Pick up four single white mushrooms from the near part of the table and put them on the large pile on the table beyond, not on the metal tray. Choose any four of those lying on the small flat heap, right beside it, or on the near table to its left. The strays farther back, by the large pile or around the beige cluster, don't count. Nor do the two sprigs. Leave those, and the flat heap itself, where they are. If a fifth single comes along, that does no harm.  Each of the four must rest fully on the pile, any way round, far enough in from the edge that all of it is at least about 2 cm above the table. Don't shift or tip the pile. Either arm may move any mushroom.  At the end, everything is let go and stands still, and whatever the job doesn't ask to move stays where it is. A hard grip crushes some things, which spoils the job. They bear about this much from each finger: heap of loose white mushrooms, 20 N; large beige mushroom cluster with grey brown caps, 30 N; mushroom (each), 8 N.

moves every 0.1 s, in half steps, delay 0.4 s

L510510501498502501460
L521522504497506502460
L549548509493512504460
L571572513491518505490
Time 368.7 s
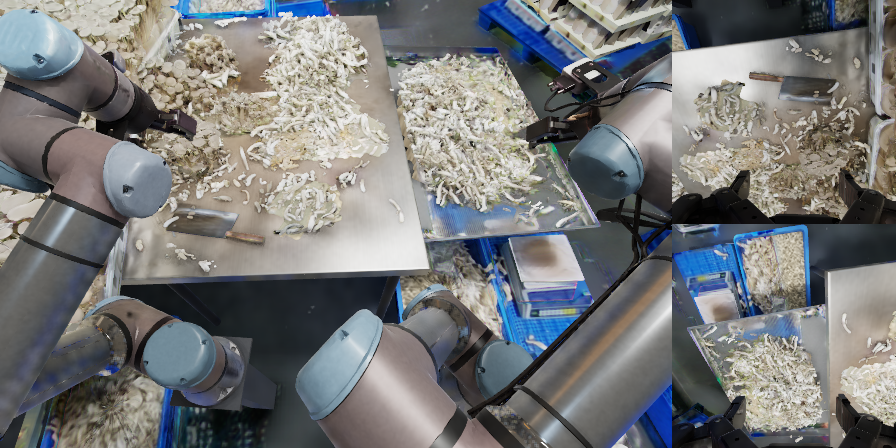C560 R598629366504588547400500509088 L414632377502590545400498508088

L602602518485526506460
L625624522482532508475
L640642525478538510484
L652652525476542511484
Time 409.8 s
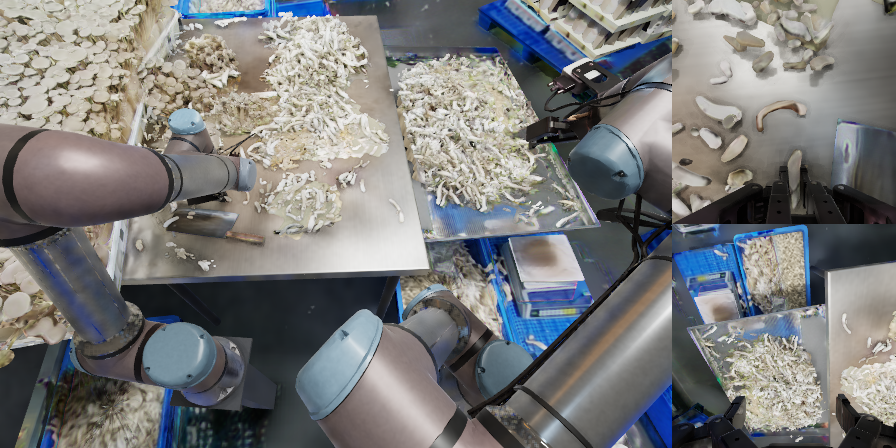C560 R598629366504588547400500509088 L408732406500600500491500400014

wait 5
L500496500
L500490500
L500474500
L500460500
L506444506
L511434512
L517436518
L520442523
L517460518
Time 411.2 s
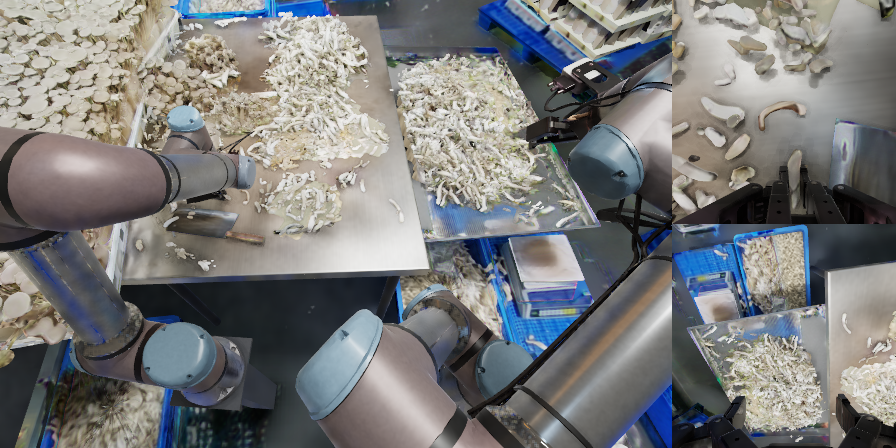C560 R598629366504588547400500509088 L408729406500600500491500400014

L512474514
L507486508
L505492504
L501496502
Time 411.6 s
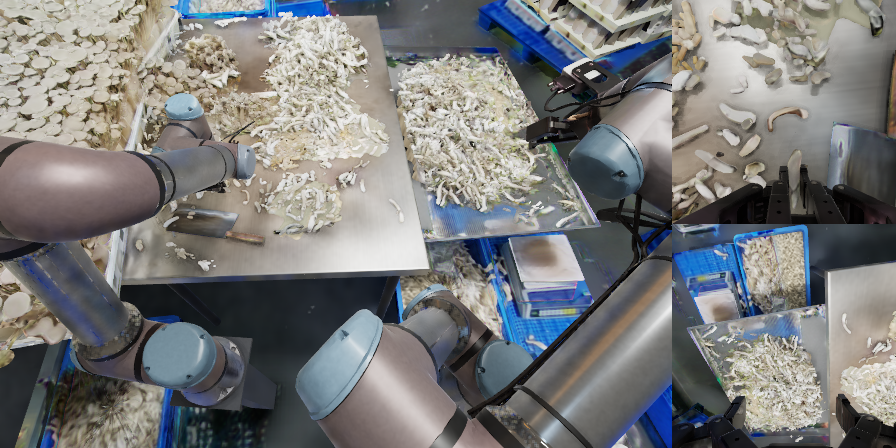C560 R598629366504588547400500509088 L410722408500600500491500400014

hold
hold
hold
hold
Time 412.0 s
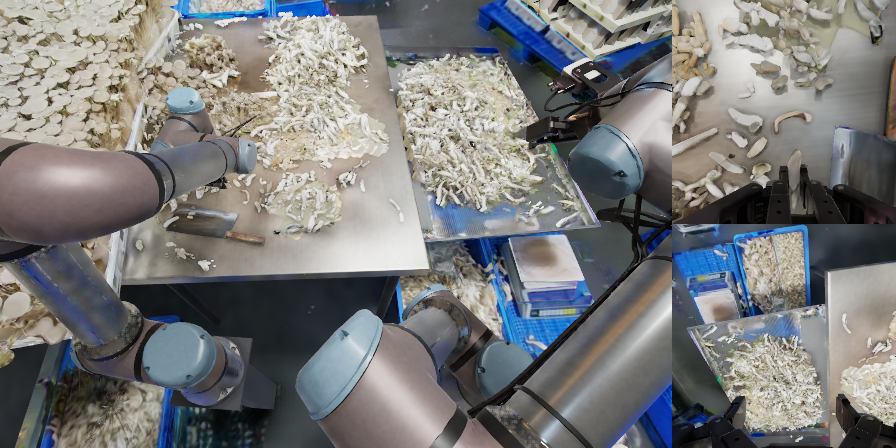C560 R598629366504588547400500509088 L411720410500600500491500400014

L512494514500508500500
L526486529500514500500
L555478561500534500500
L578474587500552500500
L605474618500572500500
L625476641500588500500
L638482656500602500500
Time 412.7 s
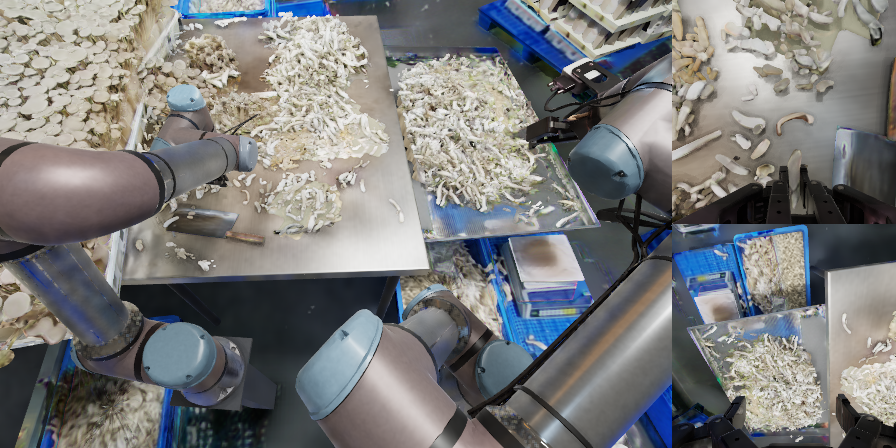C560 R598629366504588547400500509088 L412718411500600500489500401014

L646488666500612500500
L650494668498616501500
L652500672498618501500
L652508672498612501500
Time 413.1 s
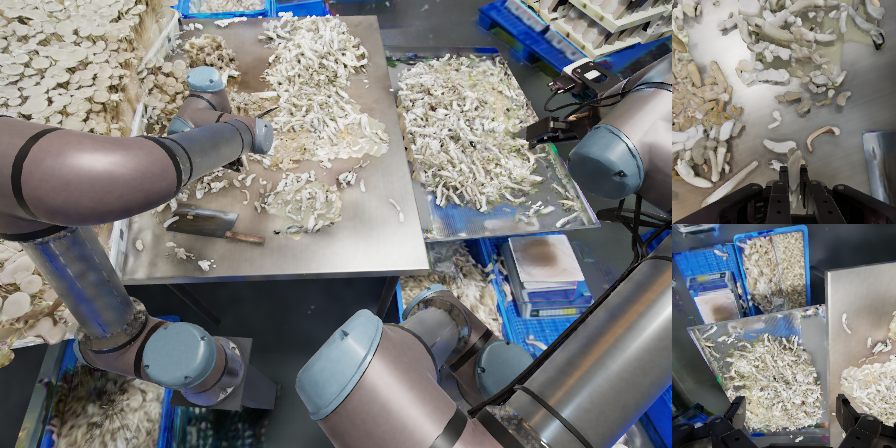C560 R598629366504588547400500509088 L424715424500600500463500407014

L652516672500604500500
L641530657500588500500
L630540645500572500500
L604550616500548500500
